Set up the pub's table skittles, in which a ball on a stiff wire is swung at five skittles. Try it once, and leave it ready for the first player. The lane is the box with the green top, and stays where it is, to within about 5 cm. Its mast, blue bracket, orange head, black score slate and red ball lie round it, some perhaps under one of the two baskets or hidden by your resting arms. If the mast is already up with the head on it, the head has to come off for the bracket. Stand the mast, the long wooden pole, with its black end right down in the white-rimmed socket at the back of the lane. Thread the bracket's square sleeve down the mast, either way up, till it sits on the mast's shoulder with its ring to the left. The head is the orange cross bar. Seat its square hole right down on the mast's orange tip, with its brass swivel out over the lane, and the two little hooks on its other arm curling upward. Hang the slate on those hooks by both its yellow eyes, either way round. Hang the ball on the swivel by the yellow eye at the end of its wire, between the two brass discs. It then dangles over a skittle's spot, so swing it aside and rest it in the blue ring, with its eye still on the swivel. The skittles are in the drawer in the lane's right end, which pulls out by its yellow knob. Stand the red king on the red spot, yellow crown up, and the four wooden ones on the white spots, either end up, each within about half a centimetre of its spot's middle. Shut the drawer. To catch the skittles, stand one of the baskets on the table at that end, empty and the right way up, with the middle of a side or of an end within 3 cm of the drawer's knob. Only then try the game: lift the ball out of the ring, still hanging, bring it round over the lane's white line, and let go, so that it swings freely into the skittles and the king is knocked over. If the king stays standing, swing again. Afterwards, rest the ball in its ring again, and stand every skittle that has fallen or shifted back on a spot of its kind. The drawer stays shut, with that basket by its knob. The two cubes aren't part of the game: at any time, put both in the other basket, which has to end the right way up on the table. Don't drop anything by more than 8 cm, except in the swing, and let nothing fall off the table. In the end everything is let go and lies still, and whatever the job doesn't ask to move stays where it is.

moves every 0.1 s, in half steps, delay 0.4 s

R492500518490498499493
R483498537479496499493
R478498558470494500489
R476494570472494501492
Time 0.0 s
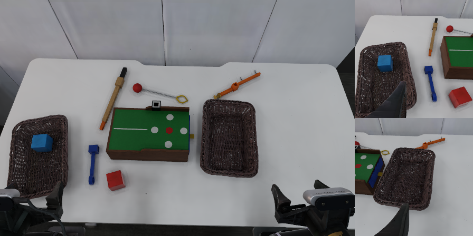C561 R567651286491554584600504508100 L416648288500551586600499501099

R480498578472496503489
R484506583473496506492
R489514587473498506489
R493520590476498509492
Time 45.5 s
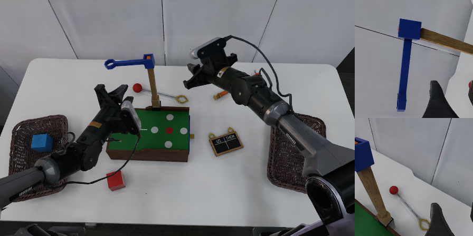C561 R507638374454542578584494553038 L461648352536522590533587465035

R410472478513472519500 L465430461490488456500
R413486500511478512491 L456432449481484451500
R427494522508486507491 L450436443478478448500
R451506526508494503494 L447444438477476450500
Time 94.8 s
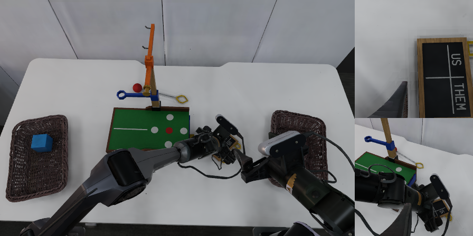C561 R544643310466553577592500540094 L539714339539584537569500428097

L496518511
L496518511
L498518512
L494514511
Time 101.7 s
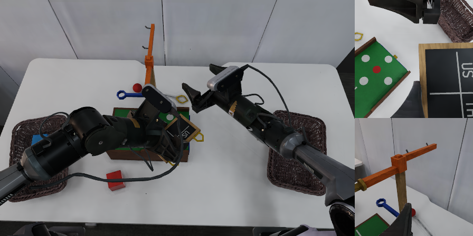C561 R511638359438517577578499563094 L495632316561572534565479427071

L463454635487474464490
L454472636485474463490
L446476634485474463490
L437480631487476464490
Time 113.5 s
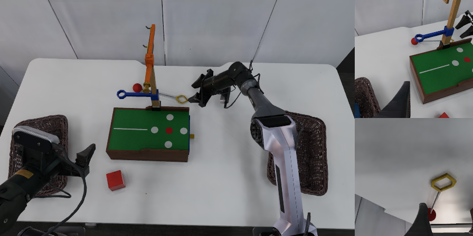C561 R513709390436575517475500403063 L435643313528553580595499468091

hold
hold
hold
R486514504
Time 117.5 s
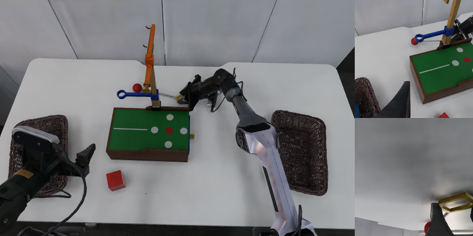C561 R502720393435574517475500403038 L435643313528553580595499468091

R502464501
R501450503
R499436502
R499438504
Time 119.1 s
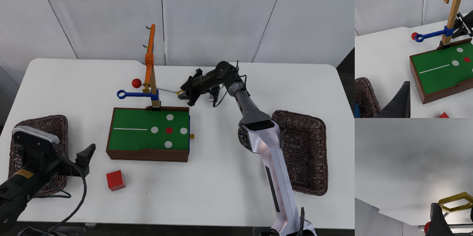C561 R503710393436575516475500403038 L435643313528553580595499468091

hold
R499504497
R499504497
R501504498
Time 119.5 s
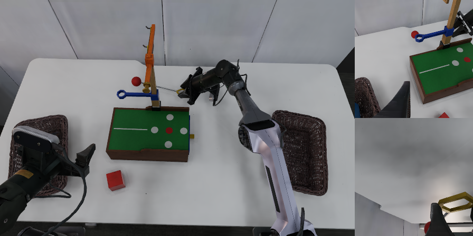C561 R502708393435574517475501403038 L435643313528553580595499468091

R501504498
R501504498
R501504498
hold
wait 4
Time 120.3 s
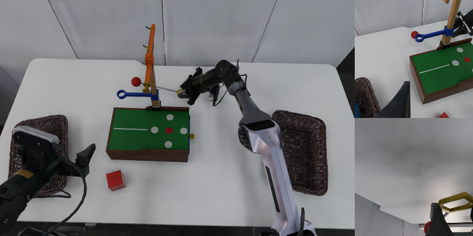C561 R502709393435575516475500403038 L435643313528553580595499468091

R505482497505496491490 L499504497493504502500
R510466495513492481490 L499510497489508502500
R521438488523486463490 L507502498489514501500
R530420485531482453490 L516492501492518497500
R542400483538480443490 L523472508502522494500
R553388480541478440490 L525458513511522491500
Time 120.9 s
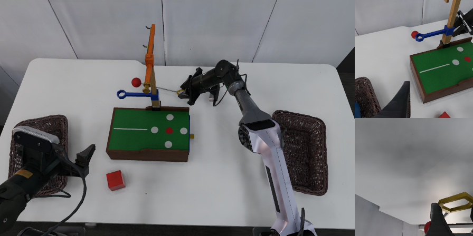C561 R503707392438577516477502403038 L434644313528555579594500467091

R563380477544478439490 L524450517518522491500
R568376474546478440490 L521448518520518492500
R571376471546478440490 L515454518517514493500
R571374471547478442490 L511460517515512494500
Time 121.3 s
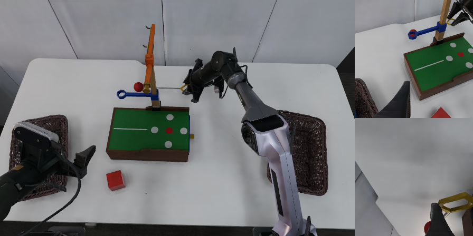C561 R508691388459588524492523403038 L436642313536554576591498458091

R562376466545474443490 L509474511510508495500
R551378462545470443490 L506484506505506497500
R523394457540462444490 L505492504
R501408454538456443490 L503496503
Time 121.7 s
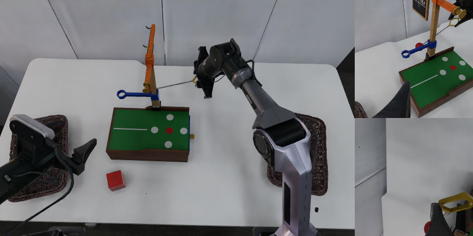C561 R519670381484590541516543411038 L439634316544545578587500451091

R473424449533450446490 L503496503
R455432447531446447490 L503496503
R425442441527442452490 L504496501
R405448438526438456490
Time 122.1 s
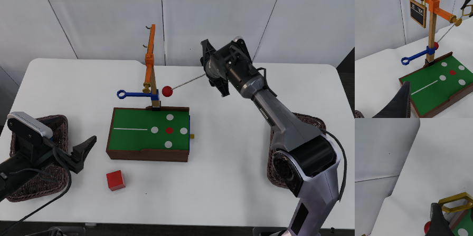C561 R524651372499582558546551428038 L439633316545543578586502449091

R393454430523436457490
R391458423522438459490
R396460416524438462490
R401460412526440462490
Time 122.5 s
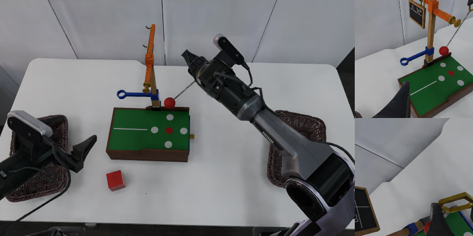C561 R512641361498573568578544455038 L440633316546543578586501449091

R408478422524448462490
R412494436522456459490
R427524465517470462490
R437548491513482462490
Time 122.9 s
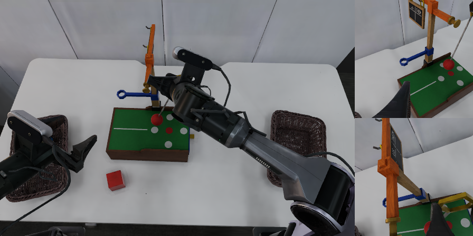C561 R496636348487568572594532487038 L440633316546543578586501448091

R461540521509492473490
R480524540508496484490
R492504535507498492490
R497494528508498496490
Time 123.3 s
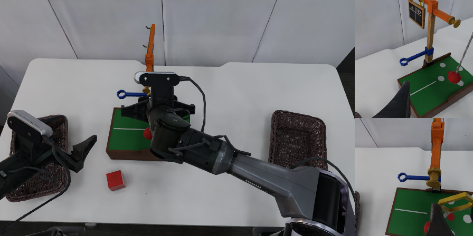C561 R480637337483564574598511514038 L440633316546543578586501448091

R497494520507498498490
R494496517507498498490
R493496515507498498490
R495496515505498497490
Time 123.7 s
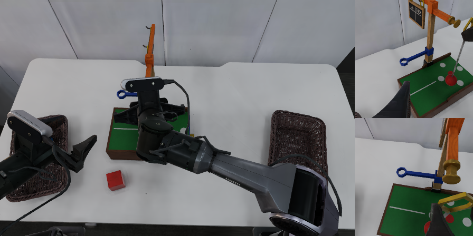C561 R478641339486565575599505515038 L440633316546543578586501448091

R495496513
R497498508
R499498504
hold
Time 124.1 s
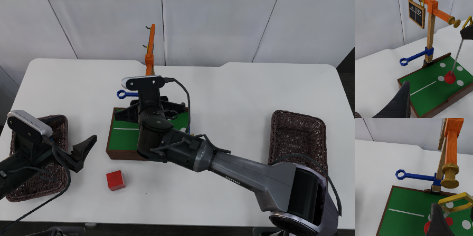C561 R478641340485564575599504516038 L440633316546543578586501448091

hold
hold
hold
R499500508503502499490
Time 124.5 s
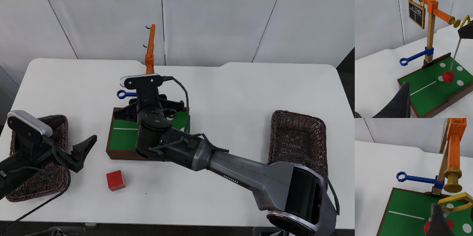C561 R478640341485563576599503517038 L440633316546543578586501448091

R499502516503502497490
R499502523
R500500523501502496490
R499500515
R500500513
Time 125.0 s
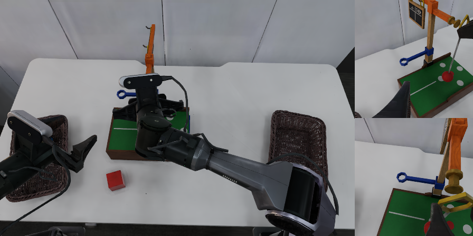C561 R477640342486563577599503516038 L440633316546543578586501448091

R504502514
R504502514
R501506511
R499512508
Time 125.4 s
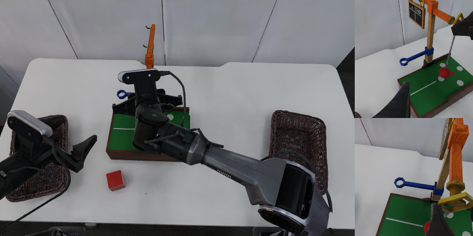C561 R477640346487562577599501516038 L440633316546543578586501448091

R498512506
R497510501
R499508497
R499506497
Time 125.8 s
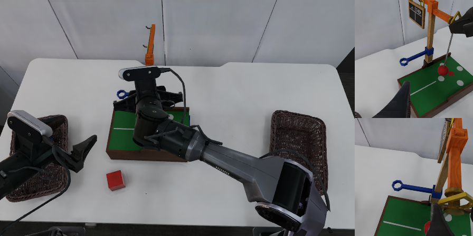C561 R478641348488562578599500515038 L440633316546543578586501448091

R499506496
R499506496
R499506497
R499506497
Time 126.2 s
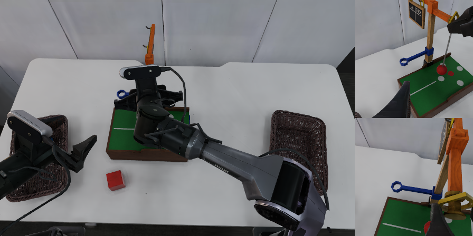C561 R478641349488562578599501515038 L440633316546543578586501448091

R501504498
R501504498
hold
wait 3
R497504497
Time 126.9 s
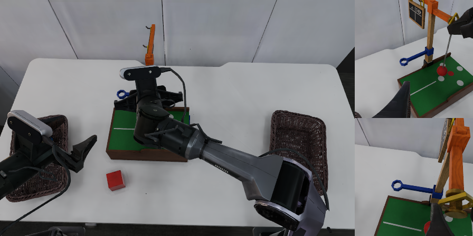C561 R478642349488562577599501515038 L440633316546543578586501448091

R496510494
R494512492
R494508494
R493500496
R494496498
R494496498
R496496499503500499525
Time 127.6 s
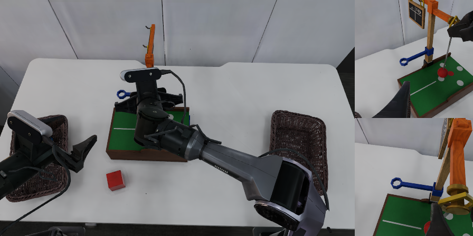C561 R478644348488563576599501515038 L440633316546543578586501448091

R496496499503500499525
R496496499503500499521
hold
hold
hold
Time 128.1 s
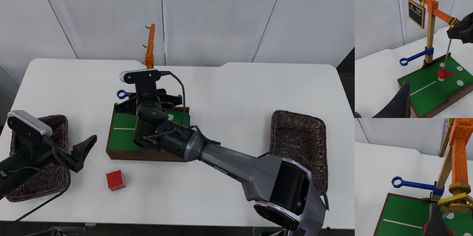C561 R477644348488563577599501515058 L440633316546543578586501448091

hold
hold
hold
hold
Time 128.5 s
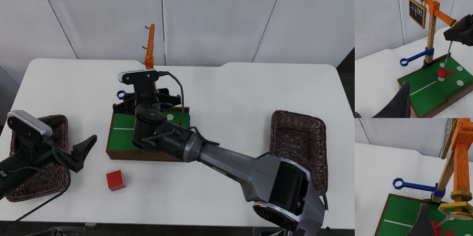C561 R476644348487562577599500516061 L440633316546543578586501448091

hold
hold
hold
hold
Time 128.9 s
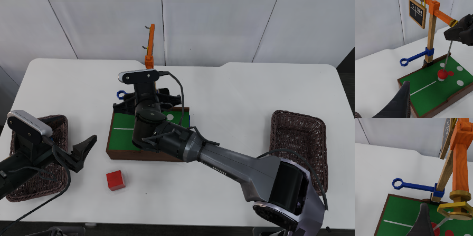C561 R477644348488562577599500515061 L440633316546543578586501448091

hold
hold
hold
hold
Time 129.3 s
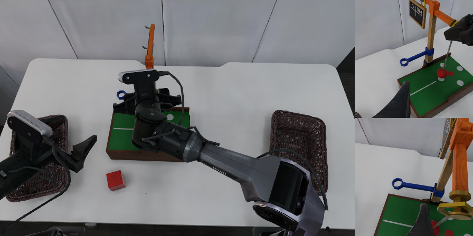C561 R477644348488562577599500515061 L440633316546543578586501448091

hold
hold
hold
hold
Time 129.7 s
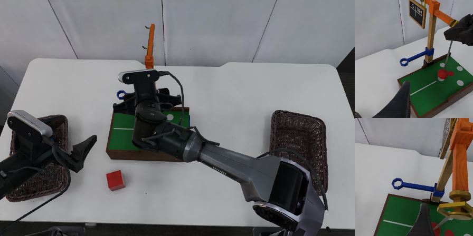C561 R477644348488562577599500515061 L440633316546543578586501448091

hold
hold
hold
hold
hold
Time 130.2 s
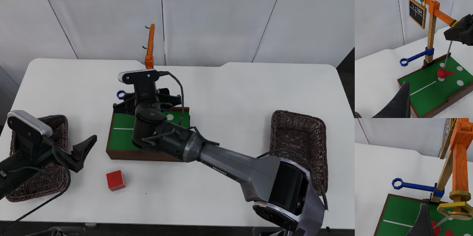C561 R477644348488562577599500515061 L440633316546543578586501448091

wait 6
R503488484 L503500505492498491500
R506476470 L505502510485494482500
R518460453498498499500 L510506520472490469500
R531446445 L513510525465488461500
R565448457496494501500 L514516532457484454495
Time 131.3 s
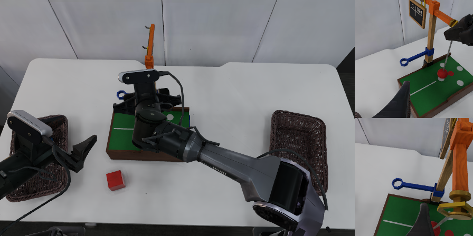C561 R477644347488562577599500515061 L440632317546543578586500449091

R593456470494490498500 L516520535453484452495
R613470477495488496500 L521522537450482449494
R620478482496486499500 L524524536447482450500
R620486475498484499500 L526528534445480452500
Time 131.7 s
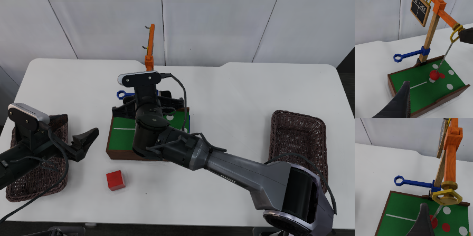C561 R480636340487562577599501516061 L441634321550547573587475457090

R617492468499482502500 L526530534444480454500
R611502460501482503500 L527534532444478454495
R608508454501484503500 L530536531443478455495
R605518447504484501500 L532536530443478457495
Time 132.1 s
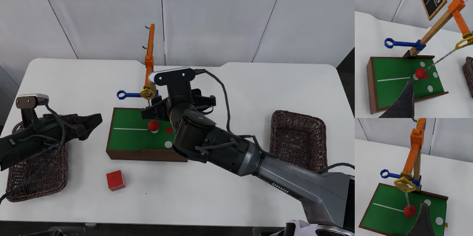C561 R500630336483564575598500522061 L443638328555553565579443479084

R600524441506484502500 L532538530442478459500
R590532440509486503500 L533540528441476461500
R582536439511486506500 L534544524439476462500
R568538443511488506500 L537546523438476464495
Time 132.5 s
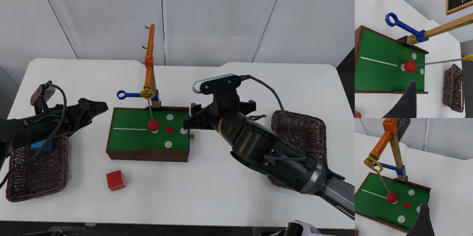C561 R520630329477563574596501530061 L446645335560558555563423512078

R557540445511488504500 L537548521438474466495
R543540455509490503500 L538552519437474468495
R534540461508492503500 L538554517436474470500
R523532470508494503500 L539556515438472472500
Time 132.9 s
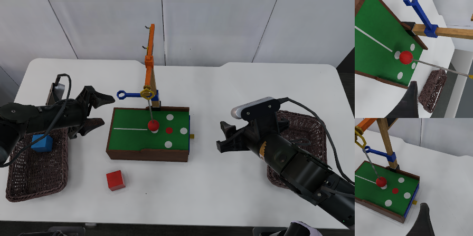C561 R535636319471559575594501535061 L450653340565562544542423547075

R517526474508494503500 L540556514437472474500
R507514485506496502500 L541558510436472476500
R501508492 L539560509436472478500
R497502497 L539556505439474481500
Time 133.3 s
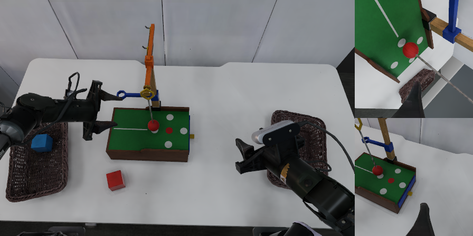C561 R543642312468556577592500539061 L455662345568565533520440577070

L535552501444476483500
R497502497 L533544496452480486500
R497502497 L529540495458482488500
L525530494467486491500
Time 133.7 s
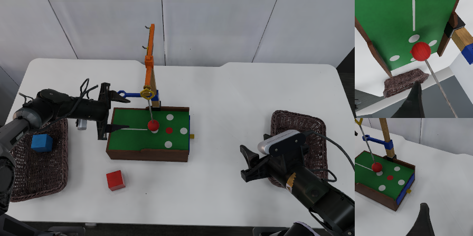C561 R544643310467554578592499540061 L461673347571567522500469595070

L522522493473490493500
L515510492483496494500
L511502491491498497500
L510498491
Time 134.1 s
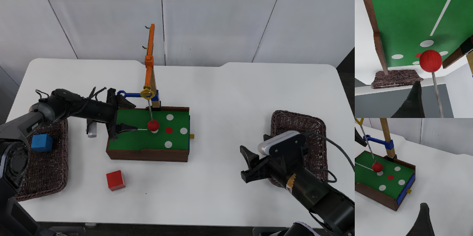C561 R544644310467554578592499540061 L464681348572567515486493599070

L510496491
L510498491
L507498492
L507498492
